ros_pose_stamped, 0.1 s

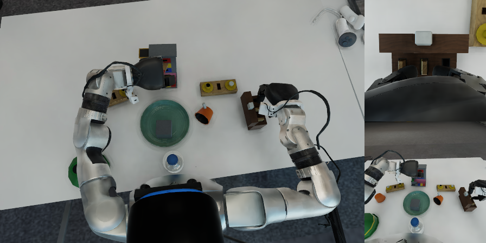R 276 -301 94, -1 27 -96, 100 5 0, 20, tips -22 67 121, -22 102 122, -53 48 55. L 390 26 145, 40 -14 -91, -31 -95 1, 20, tips 23 67 120, 28 105 118, 58 47 55. Camera 61 -17 725, 29 -3 -96, -10 -100 0
right_pose: {position: {x: 0.2763, y: -0.3007, z: 0.0940}, orientation: {x: -0.684, y: -0.717, z: -0.092, w: 0.098}}
right_gripper: {position: 0.0199}
right_thumb: {thumb_x: -0.0223, thumb_y: 0.0675, thumb_z: 0.1209}
right_index: {index_x: -0.0224, index_y: 0.1022, index_z: 0.1216}
right_middle: {middle_x: -0.0535, middle_y: 0.0478, middle_z: 0.0548}
left_pose: {position: {x: 0.3896, y: 0.0258, z: 0.1451}, orientation: {x: 0.965, y: -0.151, z: 0.212, w: 0.040}}
left_gripper: {position: 0.0203}
left_thumb: {thumb_x: 0.0234, thumb_y: 0.0675, thumb_z: 0.1205}
left_index: {index_x: 0.0279, index_y: 0.1048, index_z: 0.1177}
left_middle: {middle_x: 0.0580, middle_y: 0.0469, middle_z: 0.0554}

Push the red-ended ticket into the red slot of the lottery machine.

right_pose: {position: {x: 0.2764, y: -0.3010, z: 0.0942}, orientation: {x: -0.684, y: -0.717, z: -0.092, w: 0.098}}
right_gripper: {position: 0.0168}
right_thumb: {thumb_x: -0.0224, thumb_y: 0.0673, thumb_z: 0.1210}
right_index: {index_x: -0.0223, index_y: 0.1017, index_z: 0.1214}
left_pose: {position: {x: 0.3982, y: 0.0260, z: 0.1433}, orientation: {x: 0.965, y: -0.147, z: 0.216, w: 0.038}}
left_gripper: {position: 0.0000}
left_thumb: {thumb_x: 0.0235, thumb_y: 0.0674, thumb_z: 0.1205}
left_index: {index_x: 0.0280, index_y: 0.1051, index_z: 0.1177}
